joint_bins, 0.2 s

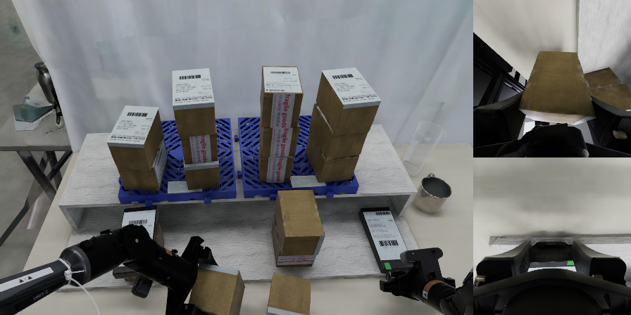R joints -64 96 -16 -68 -34 23, 246 -411 32, 65 3 -76, -3 100 1, 50. L joints -37 78 -42 -43 45 -81, 163 51 153, -2 -58 -82, 96 -25 16, 85. Camera -131 0 828, 71 -1 -71, -2 -100 0

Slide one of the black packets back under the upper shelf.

143 144 120 160 114 109 127 129 133 119 136 141 114 152
